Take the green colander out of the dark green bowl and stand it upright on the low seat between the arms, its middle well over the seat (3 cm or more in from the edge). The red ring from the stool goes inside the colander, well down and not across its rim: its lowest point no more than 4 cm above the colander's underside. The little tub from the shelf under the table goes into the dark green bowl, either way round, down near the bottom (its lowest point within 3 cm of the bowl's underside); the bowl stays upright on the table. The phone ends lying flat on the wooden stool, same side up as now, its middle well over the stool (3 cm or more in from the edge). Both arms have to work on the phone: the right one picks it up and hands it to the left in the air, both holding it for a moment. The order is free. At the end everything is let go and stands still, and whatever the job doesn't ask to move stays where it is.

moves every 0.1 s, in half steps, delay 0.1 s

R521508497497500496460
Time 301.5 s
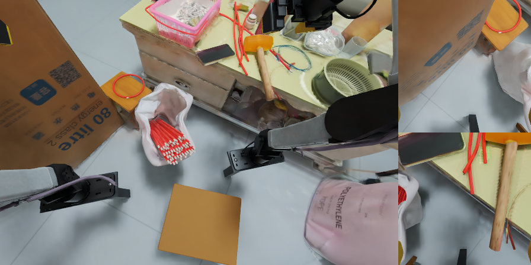C566 R569566358488588546598503521094 L400566325489589544598501522094

R543516495494500495460
R579530491488500489469
R599538490485496486487
R610544491483492485493
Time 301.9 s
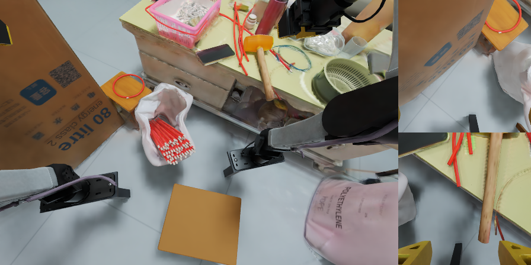C566 R581570356494591541599500514043 L400566325489589544598501522094

R610546491482488482500
R611546489482486482500
R614546488482486482500
R620544489481486479500
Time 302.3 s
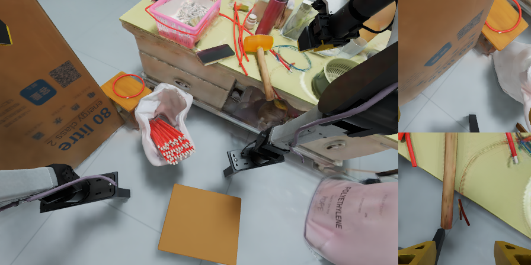C566 R600578354501595530599495514043 L400566325489589544598501522094

R623544491481488479500
R624544489480488477500
R627540488480490477500
R619534491484490478500
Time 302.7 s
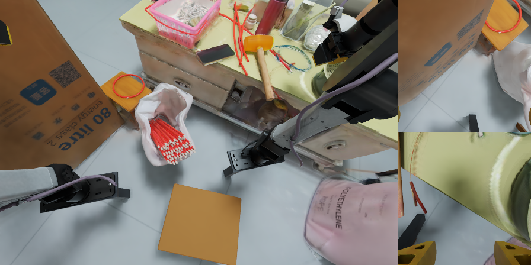C566 R620587351508598519598489516043 L400566325489589544598501522094

R614530497486490479500
R594522505494490481500
R574516509498492486500
R554512509501494489500
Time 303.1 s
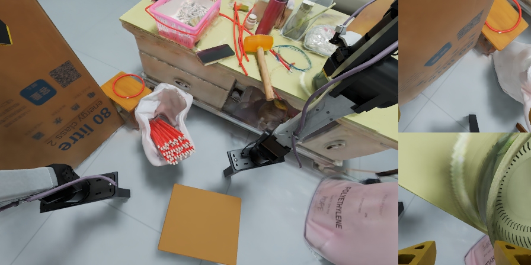C566 R634594351513598513597485519043 L400566325489589544598501522094

R544510511502494492500
R530502511501494494500
R519498507500496496500
R514492507503496495500
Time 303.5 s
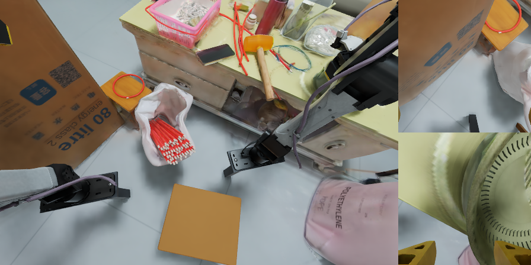C566 R638597351513598512597485521043 L400566325489589544598501522094

R513488509504498493500
R513488509503498495500
R514488507503498495500
R512488508503498495500
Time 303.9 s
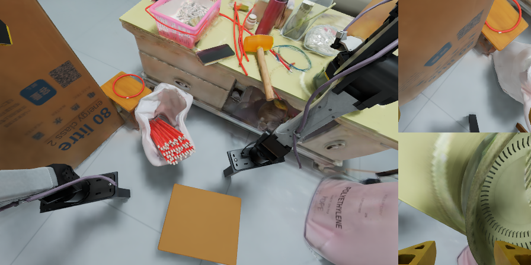C566 R639597351514598513596484521043 L400566325489589544598501522094

R509492505
R505496503
R504498502
hold
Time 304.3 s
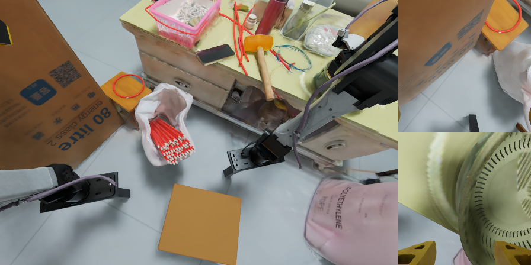C566 R639596352515598513596482522043 L400566325489589544598501522094

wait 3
R504518500492498498500
R504532500484498496500
R504540500479496496500
R501538498484496496500
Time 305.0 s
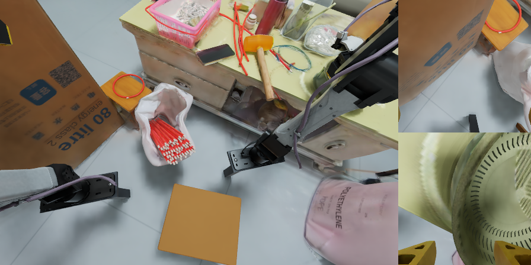C566 R642599352517598508596481523043 L400566325489589544598501522094

R498532499490496497500
R491532495493498501500
R486536493491498504500
R486536493493498505500
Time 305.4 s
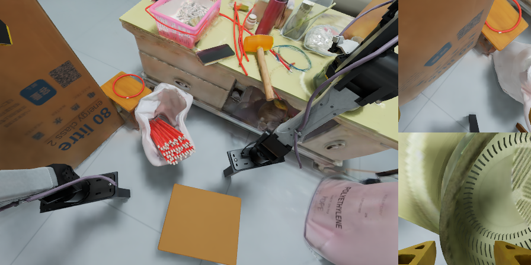C566 R644601353520598507595479523043 L400566325489589544598501522094

R487538495493498505500
R485538495493496505500
R484532492493496505500
R482526491493498505500
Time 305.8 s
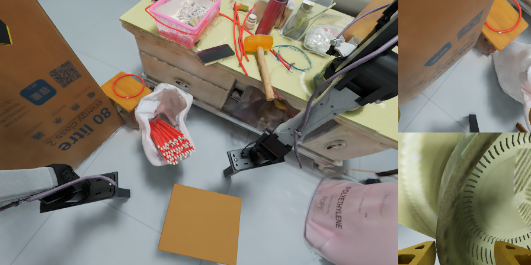C566 R644604353520598507595478524043 L400566325489589544598501522094

R484522492493498505500
R483520494495498506500
R483520494495498506500
R483520494495498506500
R487516495495498504500
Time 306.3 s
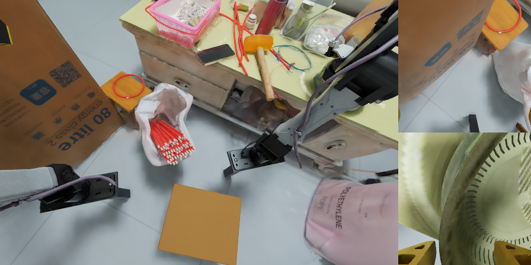C566 R643605352519598505595480524043 L400566325489589544598501522094

R489510499
R493504501
R497502501
hold
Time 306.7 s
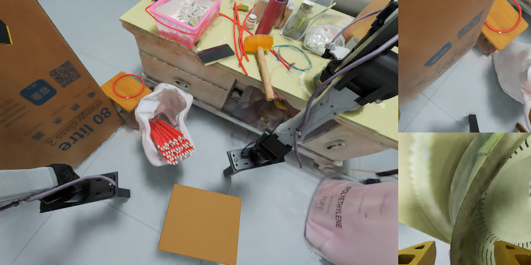C566 R642606352518598504595481525043 L400566325489589544598501522094

hold
R500500500500500500460
R500502500500500500460
R500502500500500500482
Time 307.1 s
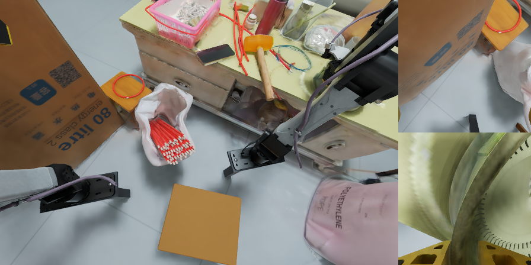C566 R642606352518598504595481525016 L400566325489589544598501522094

R498500499500500500485
R498500499500500500485
R498500499500500500485
R502476501
R504450505
R509402509508500493490
R515364514514500485490
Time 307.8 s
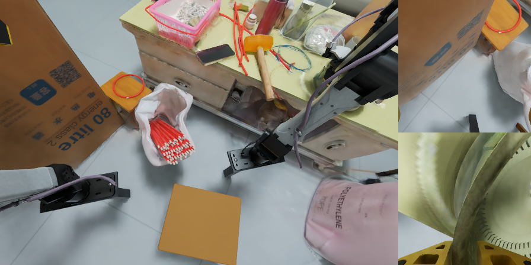C566 R641602351515599501595485526016 L400566325489589544598501522094

R500346518521498481490
R483348516522496480490
R435396514519492485490
R398430511517490488490
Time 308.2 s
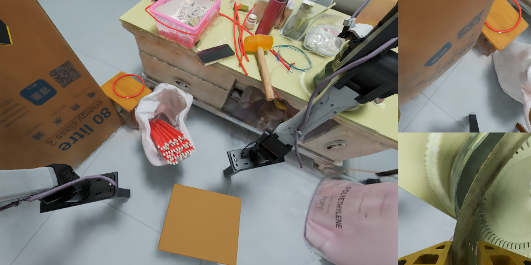C566 R638585353520598507593479528016 L400566325489589544598501522094

R368452503515490492490
R362466497513492496490
R366474495513494497490
R370478495513496497490
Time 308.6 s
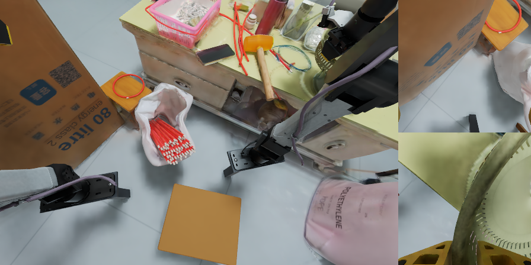C566 R613582355519597513589477539016 L400566325489589544598501522094

R370480490513496497490
R370480486513496497490
R372482478510496498490
R374486474510496498490
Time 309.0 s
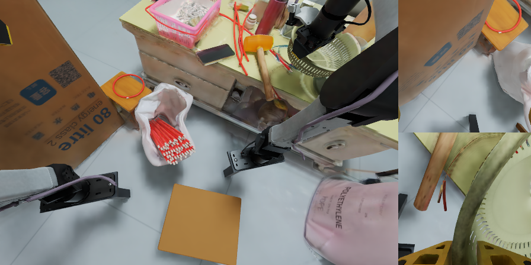C566 R589582355516597517584477549016 L400566325489589544598501522094

R378490467509494500490
R380492463509494500490
R384492459509492500490
R386494455511490501490
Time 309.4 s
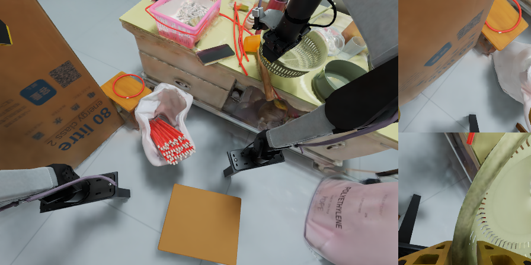C566 R565584350514597518576478561016 L400566325489589544598501522094

R389496450508490502490
R391498445508488502490
R396500440505486503490
R398506437504486502490
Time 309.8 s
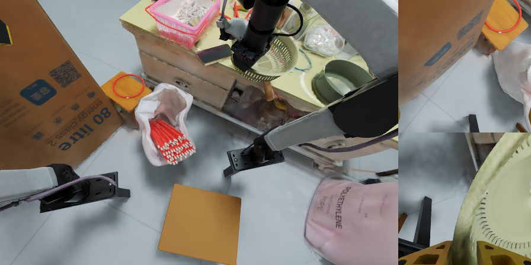C566 R543585340510597520565479573016 L400566325489589544598501522094

R403512430502484501490
R407518423501482498490
R414518414501480498490
R418518409503478499490
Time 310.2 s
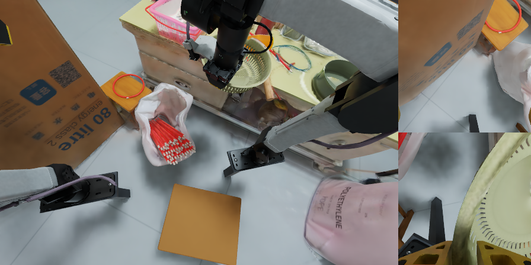C566 R526589326507598519550480584016 L400566325489589544598501522094

R431518402502478501490
R438520397504478502490
R449520389502478501490 L523512507498506499460
R456522383502478501490 L547524517498510499460
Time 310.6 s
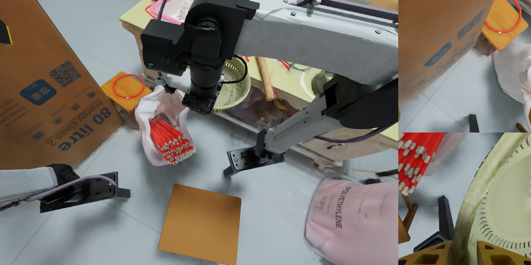C566 R515594306506598520530479593016 L401566325490589544598501521074

R467522380502480501490 L582542528496518500462
R473522376501480503490 L603550532494520499481
R483522375501480503490 L610554536494520499491
R488524373499480502490 L607556541496518500500
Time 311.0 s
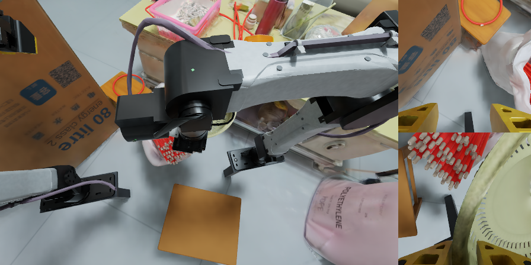C566 R510598284503598521511478597016 L419575331498591541600500504037

R500526372499482502490 L596566553493518501500
R505526370499482502490 L586580564487518500500
R514524370499484502490 L569590576485520499500
R518522372496484503490 L561594583486522497500
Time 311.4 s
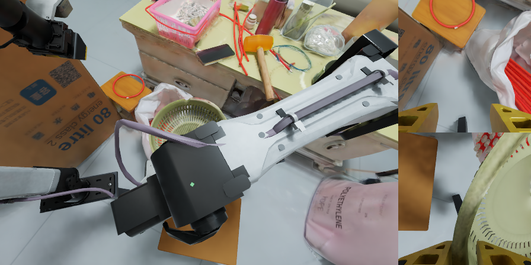C566 R512605262503597523493477597016 L435586343504593537600499491037

R524520373495484506490 L549594590486524497500
R528514371494486508490 L544592594487528495500
R537512371494486508490 L541584604490532493500
R541514371494488508490 L541576609496534491500
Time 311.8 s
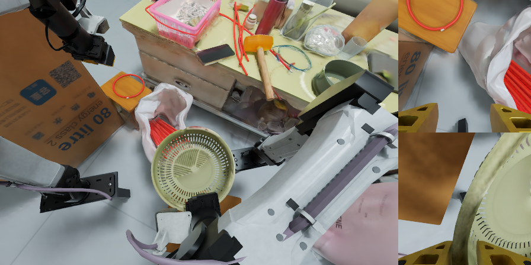C566 R520611242500597524478476595016 L440605357508596526598497482037

R546522375492490507490 L537582604497532492500
R549528377492490507490 L531590597497530492500
R548542383492492507490 L524600586497526492500
R546552387493492505490 L520608580499524493500
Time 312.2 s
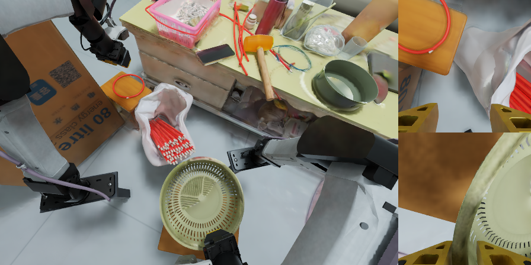C566 R530619222496597524467477591016 L445622373514597521595493470037

R537572405493494505490 L515616568499520493500
R528588418494496504490 L506620559501516494500
R516602447 L498626548501512494500
R508614475 L491628540503508495500
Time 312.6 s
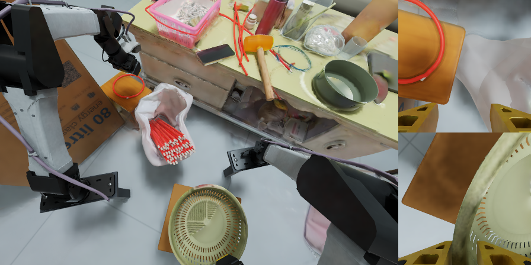C566 R536635207493598519461479590016 L447644382517597518592491463037

R504608497 L485624535502506496500
R502596505 L483622529
R500572504 L486602527
R499558502 L489582526
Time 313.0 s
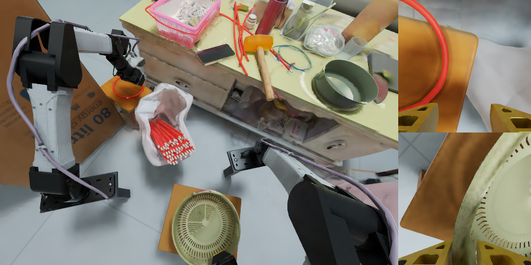C566 R537653207494598520462479590016 L445666385517597517592490462037

R499544502 L490554524505502496500
R498536499 L492536525505502496500
R498528499 L493520519505502496500
R498524499 L494510517505502496500
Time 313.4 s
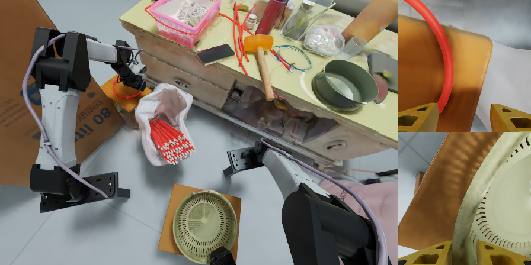C566 R537661208494598521462479590016 L445674387517597517592490462037

R498514499 L495504513505502496500
R498508499 L495502511
R497502496 L495502511
R497500496 L495504511
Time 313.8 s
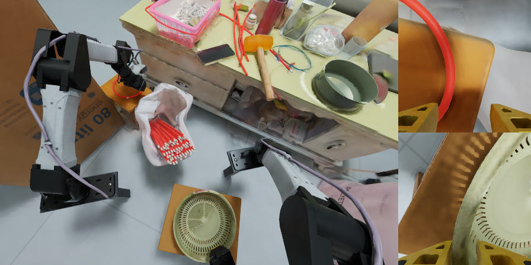C566 R537662208494598521462478590016 L445673388518597518592490462037

R497500496 L495504509
R497500496 L497504505
R497500496
R497500496
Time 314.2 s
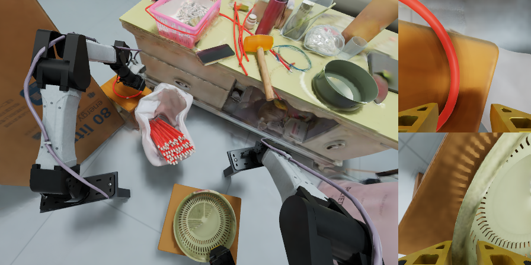C566 R537663208494598521463478590016 L444674388519596518591489461037

R497498496
R496498495
R497498496
R497498496
R497498496
R497498496
R497498496
R497498496
R497498496
R497498496
R497498496
hold
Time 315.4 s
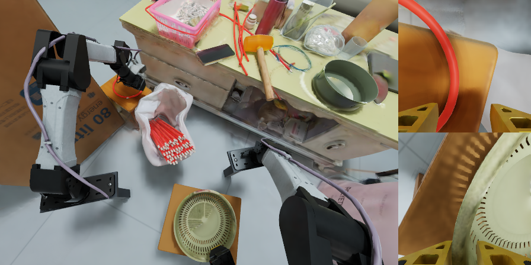C566 R537663208494598521463478590016 L444674389520596519591489461037

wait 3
L499504502
L500510504
L500514504
L500516504
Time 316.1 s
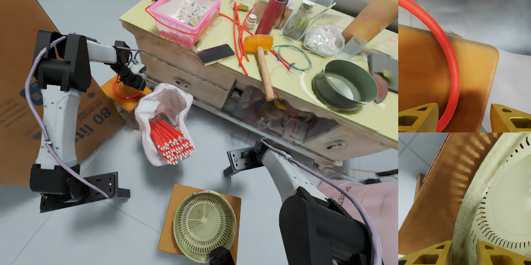C566 R537662207494598521463479590016 L444675389520596519591489461037

L500516504
L499512506
L499512506
L499514506
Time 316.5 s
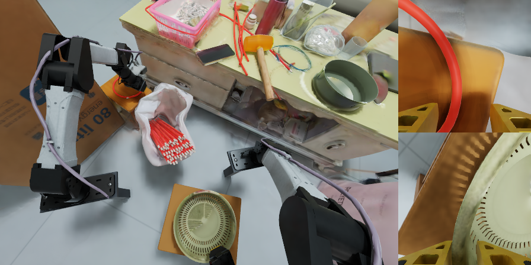C566 R537662207494598521463479590016 L444678390520596519591489461037

L498512504
L499514502
L498516504
L498514504
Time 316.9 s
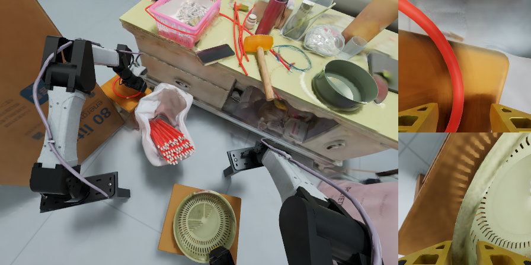C566 R537662207494598521463478590016 L444680391520596519591489461037

L497516501
L498516499
L498514499
L498514499
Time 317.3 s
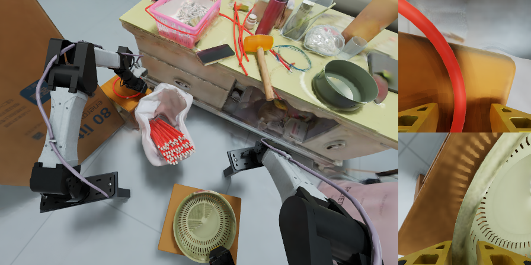C566 R537662208494598521463478590016 L444683391520596519591489461037

L498514499
L497512501
L498512499
L497514496
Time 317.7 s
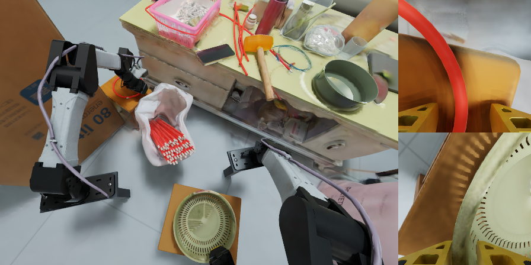C566 R537662208494598521463478590016 L444684391520596520591489461037

L498516495
L500500500500500500500
L500500500
hold
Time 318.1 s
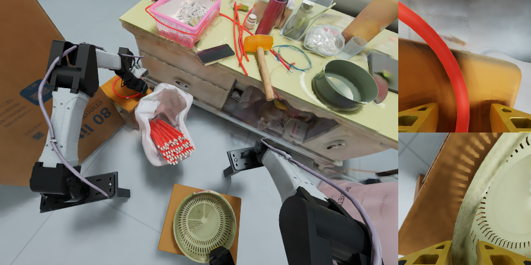C566 R537662208493598521463478590016 L444684392520596520591490460037

hold
R500500500500500500531 L499502497500500500463
R500500500500500500531 L499502497500500500463
R500500500500500500522 L499502497500500500487
L500502496498500499491
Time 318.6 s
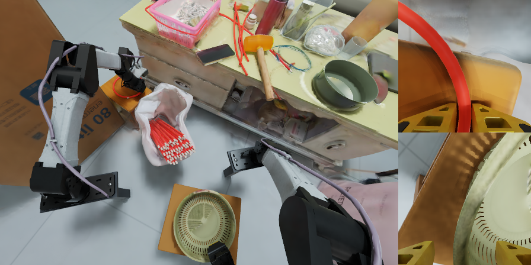C566 R536662208493598521463478590046 L444684392520596521591490460010

L500502496498500499491
L500502496498500499491
R505476496 L501488494
R505452491 L504472493
R504412488 L509444491
R500376487492500503500 L513416488
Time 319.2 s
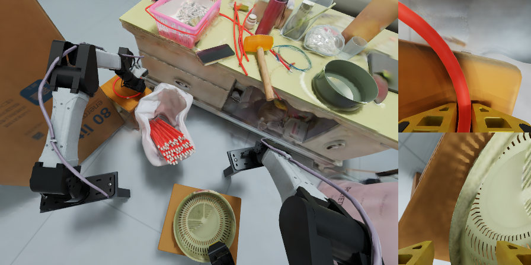C566 R537659209495597526463474589046 L444684391520596520591489461010

R493348492487504504500 L519384494
R486336497481506506500 L526360506509500500491
R474354534480518508525 L531344514512500499491
R464376567481526506525 L532342512512500499491
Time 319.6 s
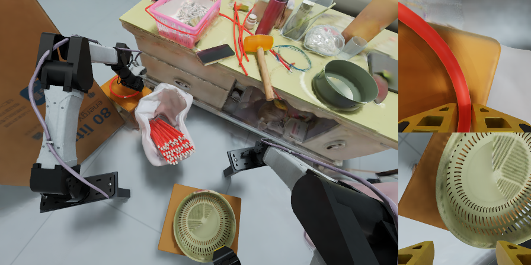C566 R536637210494597522464477591058 L444672388519597516591488461010

R457402602482536504512 L536350505511500501491
R460422623486540502500 L538358501509500500491
R466438629486542502500 L538360492509500500491
R470446630486542502500 L539360490511500501491
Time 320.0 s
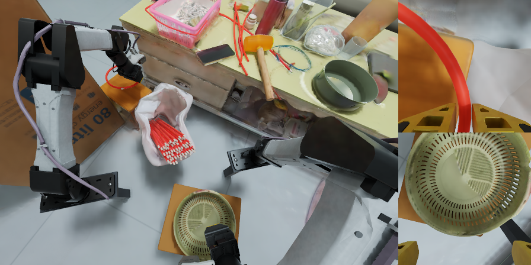C566 R526622227493599514485485598070 L448656386520597514591487461010

R476450631484542501500 L543358482513502500491
R478454632485542499500 L546364467512502499491
R487458632487540500500 L550382447509504500491
R494464631487538500500 L551400431506504501491
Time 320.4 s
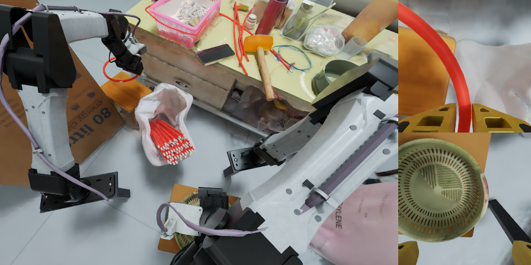C566 R518614249493599509513492599070 L453639382521596517590488459010

R504468632488536501500 L552418419504506500491
R511470633488536501500 L553426415504506500491
R521476632491536500500 L551430414504506500491
R526480630493534501500 L551432418506506501491
